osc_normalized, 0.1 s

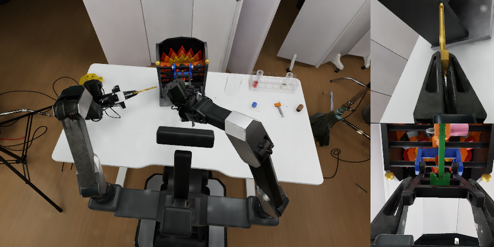R 379 30 243, 89 12 -44, -13 99 1, 60. L 432 268 116, 57 -80 -20, -70 -34 -63, 7. Camera -163 -15 902, 50 3 -87, 8 -100 1

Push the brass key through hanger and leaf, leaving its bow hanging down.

[0.000, 0.000, 0.000, 0.000, 0.000, 0.000, 0.59, -0.019, -0.028, 0.050, 0.039, -0.109, -0.030, 1.00]
